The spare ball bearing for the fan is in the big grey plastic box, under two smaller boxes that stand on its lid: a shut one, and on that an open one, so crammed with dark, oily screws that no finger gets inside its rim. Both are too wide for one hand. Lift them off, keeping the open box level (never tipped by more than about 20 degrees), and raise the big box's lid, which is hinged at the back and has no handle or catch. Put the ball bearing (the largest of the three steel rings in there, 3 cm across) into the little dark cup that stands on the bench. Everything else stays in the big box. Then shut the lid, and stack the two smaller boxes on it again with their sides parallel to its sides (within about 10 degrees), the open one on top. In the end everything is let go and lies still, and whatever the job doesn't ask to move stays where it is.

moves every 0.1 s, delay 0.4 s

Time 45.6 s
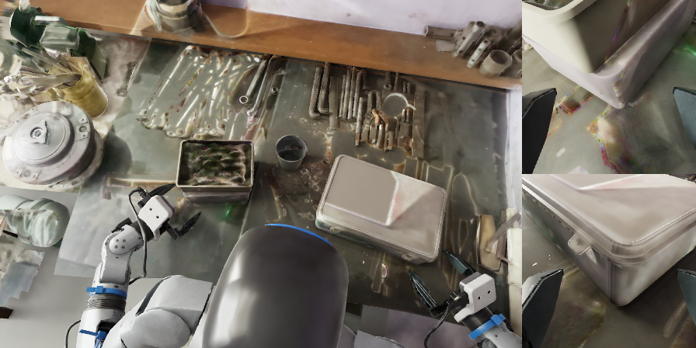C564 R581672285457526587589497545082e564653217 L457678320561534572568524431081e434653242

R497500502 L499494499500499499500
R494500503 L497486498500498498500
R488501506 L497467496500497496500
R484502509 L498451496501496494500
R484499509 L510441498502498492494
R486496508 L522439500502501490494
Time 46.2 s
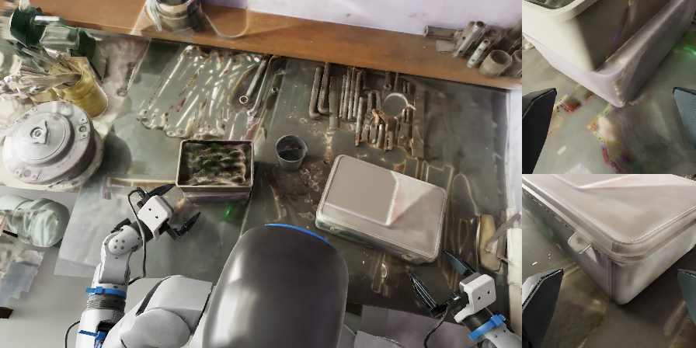C564 R581672285457526587589496545082e564653217 L457677319560534572569523431081e434652241

R491490505 L542452504500507491492
R492484505 L555467507498512492495
R493477504502498500500 L564487508494515495494
R493472505504497499500 L565500508491517498500
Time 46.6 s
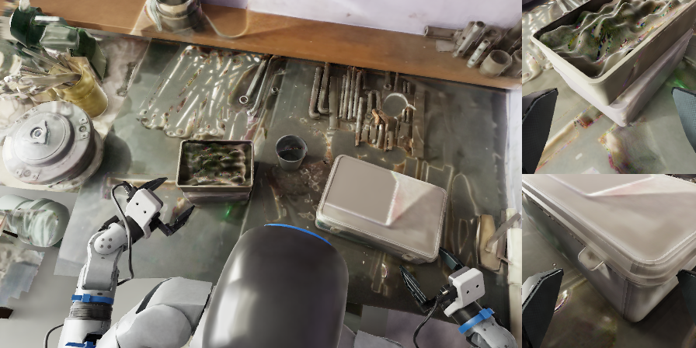C564 R577672287459527587590497543082e563653215 L458659318561529574572518433076e431646241

R493472507504500499500 L557509506489515502495
R493477508503504500500 L550513505488514504500
R493480510503508500500 L537515505487510505500
R493482511503511499500 L531512504489508506500
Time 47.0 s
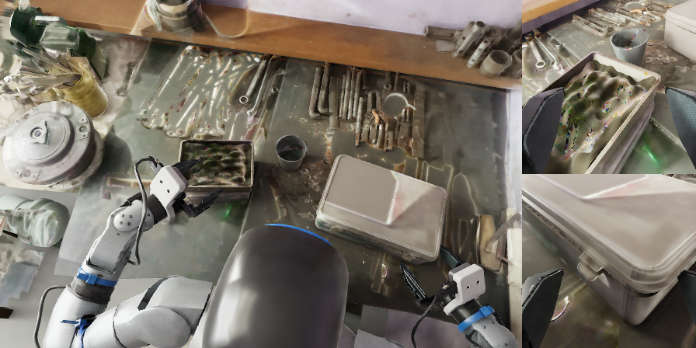C564 R577668288461529588591498541082e563651213 L480649322575526561560513421069e427643254

R494485513503514500500 L524513503489506507500e511494535
R496487513503516500500 L521510502491506506500e513497531
R503483512503512500500 L519511502490506507495
R510480511503508500500 L518509502491505508495
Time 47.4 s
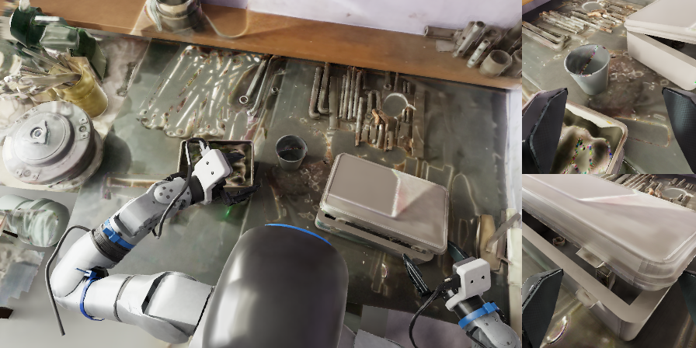C564 R577663290472529592595497530082e562650212 L496651324582535545545508411066e427639273

R515474515506502500500 L518508502491505510500
R519471518508500500500 L518508501491506510500
R518470521511498501500 L519506501491507512500
R517471522513497502500 L519505501492507514500
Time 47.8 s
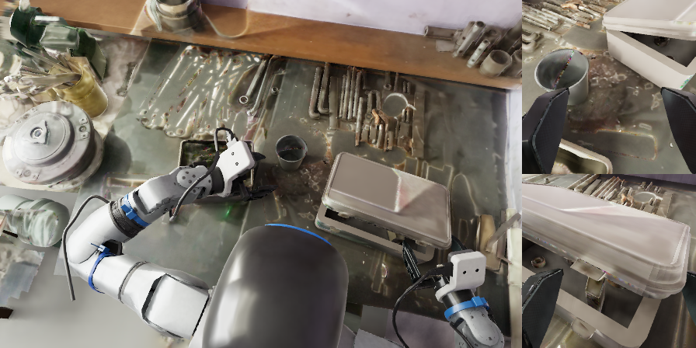C564 R577658294487527595599497515082e562651212 L505651324584544534536503407061e432637285

R514473525515497503500 L519503500492507517494
R512475527515496503500 L519502499492507518494
R512479530514496503500 L518501498493508521494
R512482531513495503500 L517502498494509523500
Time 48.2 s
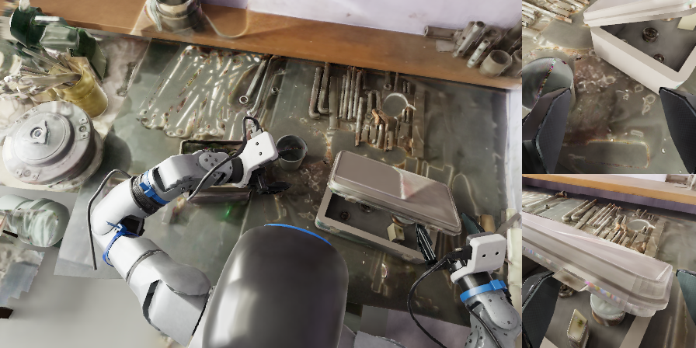C564 R582648302483516597598496518082e567651220 L513651324580555522526500404061e441634296

R511485534513495503500 L515503501498510524495
R511488535513495503500 L513505502501510523500
R509494530511497503500 L509506504503508518500
R507498524508497502500 L506505504503506512500
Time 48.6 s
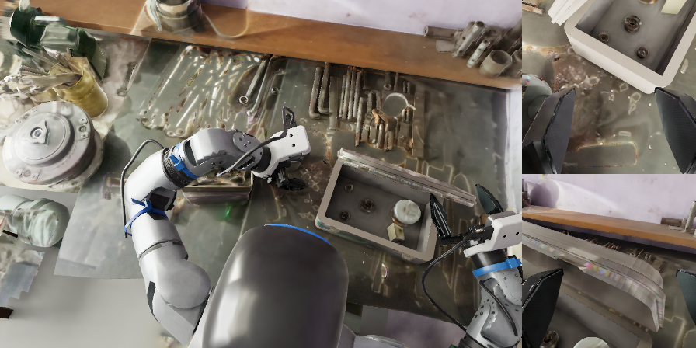C564 R586638314476494597597496524082e571653234 L522650321566575505511496401053e457626306

R503501514504498501500 L503501506503502506500e508485499
R500501508 L503496505503501502500e504488498
R497501503 L503494503
R496498503 L502494504
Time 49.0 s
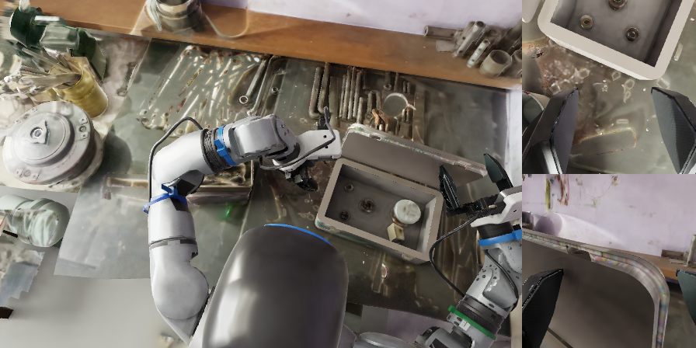C564 R589635323473481595596497527082e572652244 L525653321551586498502497400050e466618308

R496498503 L503492504503499499500
R496498503 L503492504503499499500
R497498502 L502494503
R499499501 L502496501
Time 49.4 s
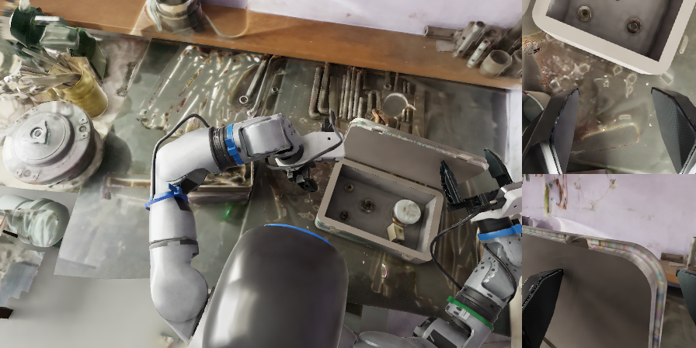C564 R590635324473481594596497527082e572652247 L525654321548588498500497400050e467616308

L502498501
L501499500
hold
hold
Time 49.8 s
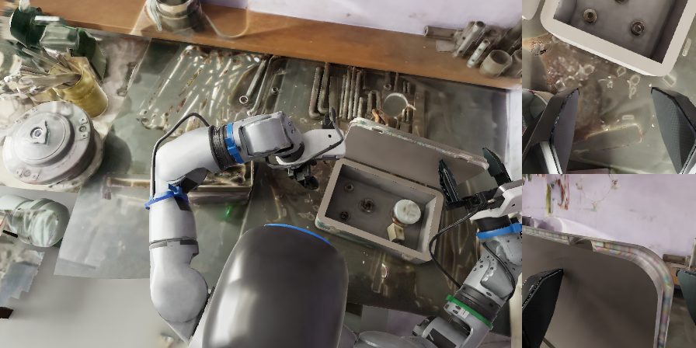C564 R589635325472480594596497528082e572652247 L525652322549587500501499400050e467615308

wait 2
L504502499
L508503497501501500500
L520509494500502500500
L529514491
L539523488
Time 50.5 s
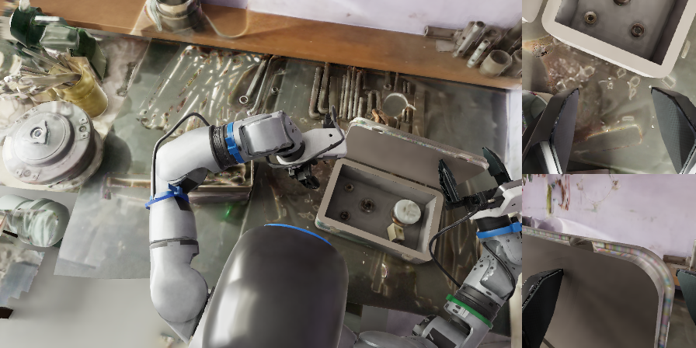C564 R589635325472480594596496528082e572652247 L526652322549587500501499400050e469616308

L543527489
L543530490
L541531494
L532527504501496500500
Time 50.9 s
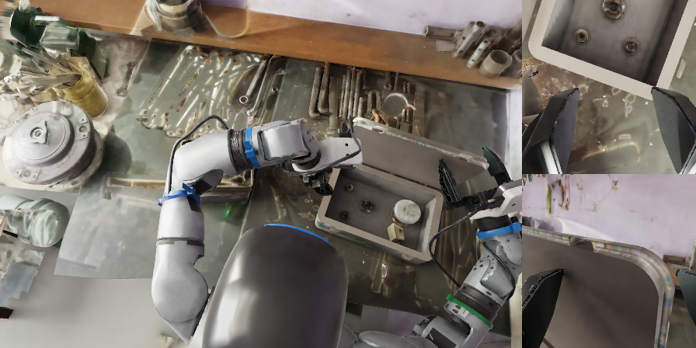C564 R589635325472480594596496528082e572652247 L536656318549587499498501400050e477619308

L524523509502496501500
L515515510501497500500
L509509509
L503504507
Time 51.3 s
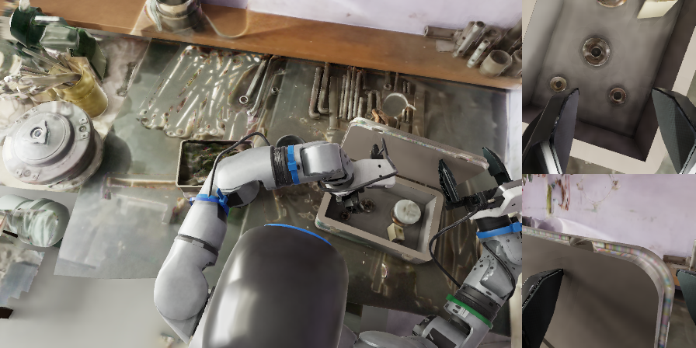C564 R589635325472480594596496528082e572652247 L551666313550587498498499400050e490624305

L500503505
L499502502
L499502501
hold
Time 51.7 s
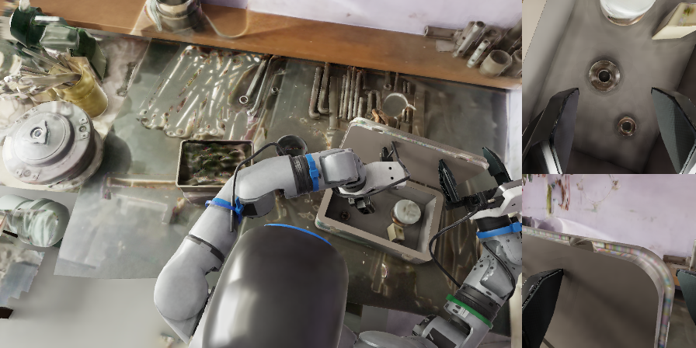C564 R589635325472480594596496528082e572652247 L556670316550587499501498400050e495625302

L499502501
L499501501
hold
hold
hold
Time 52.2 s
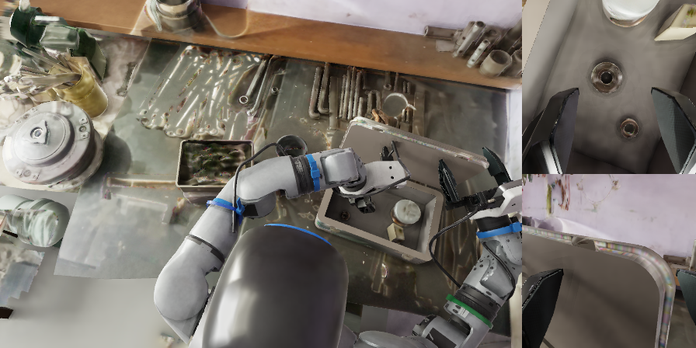C564 R589635325472480594596496528082e572652247 L556670316550587499501499400050e495625302

hold
L501504501
L502509501
L503517502
L503524502
L504526503
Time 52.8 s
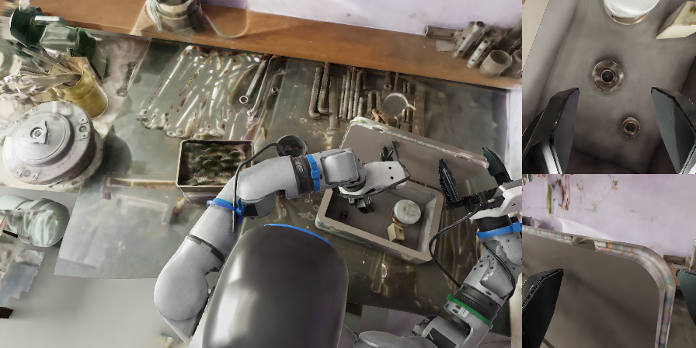C564 R589635325472480594596496528082e572652247 L556670316550587500501499400050e496626302

L504525503
L504520502
L503517501
L501512501500499501478
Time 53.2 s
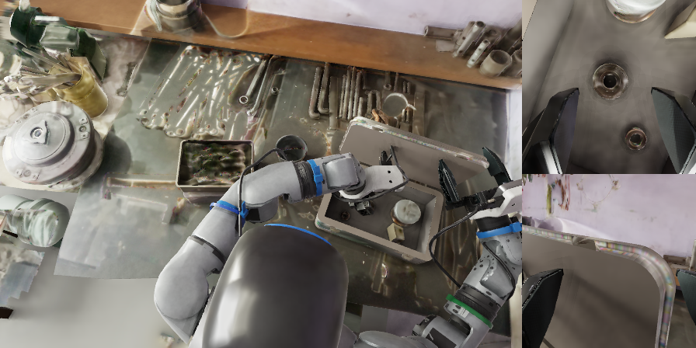C564 R589635325472480594596496528082e572652247 L557677317550587500501499400050e497628300

L500509501500500501478
L499505500500500501475
L499504500500500501486
L499504499500500501487
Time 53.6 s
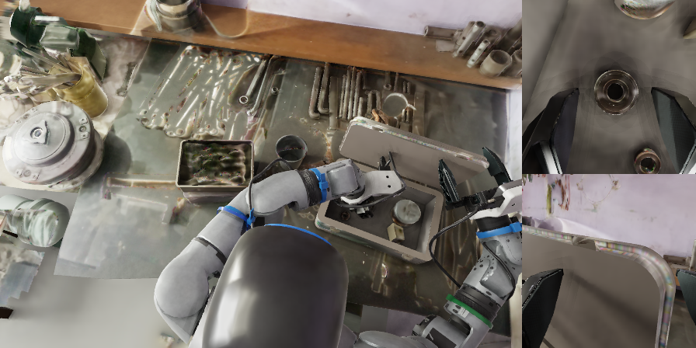C564 R589635325472480594596496528082e572652247 L559682317550587500501500400041e500631298

L499504500500500501487
L499503499
L498503500
L499502499
